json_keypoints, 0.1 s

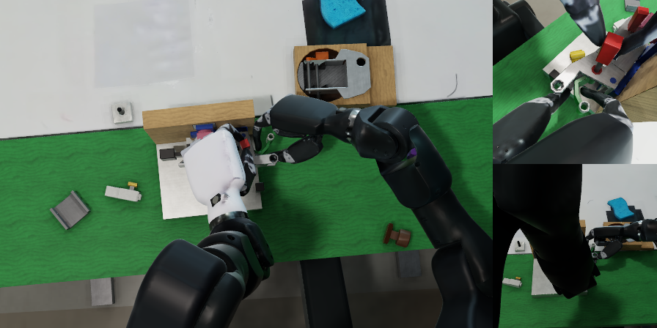R 470 -15 90, -43 54 -72, 73 68 7, 14, tips 6 100 170, 8 134 185, -6 94 121, -25 98 124, -43 98 120. L 474 17 158, 29 -43 -85, 91 41 11, 12, tips 5 121 161, 5 158 167, 14 113 108, 34 116 106, 51 119 104. Camera 306 23 1218, 13 -1 -99, -5 -100 0
{"right": {"points": [521.6, -79.9, 176.6, 457.2, -26.7, 88.8, 481.9, -3.6, 91.2], "thumb": [6.5, 100.4, 170.2], "index": [8.4, 134.0, 184.7], "middle": [-6.4, 94.3, 120.6], "ring": [-24.6, 97.7, 123.7], "little": [-42.9, 98.4, 120.0]}, "left": {"points": [438.8, 68.5, 260.1, 488.4, 23.3, 159.4, 459.4, 10.3, 156.0], "thumb": [4.5, 120.6, 161.3], "index": [5.2, 158.5, 166.6], "middle": [13.9, 112.7, 108.3], "ring": [34.5, 115.7, 106.2], "little": [51.2, 119.4, 104.3]}}

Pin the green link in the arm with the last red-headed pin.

{"right": {"points": [524.8, -81.2, 176.4, 457.6, -30.1, 88.7, 487.6, -2.3, 91.5], "thumb": [6.5, 100.5, 170.2], "index": [8.4, 133.4, 184.5], "little": [-42.9, 98.4, 119.9]}, "left": {"points": [437.9, 68.7, 260.3, 482.1, 21.1, 159.0, 464.0, 12.9, 156.9], "thumb": [4.5, 119.9, 161.6], "index": [5.2, 158.0, 166.5]}}
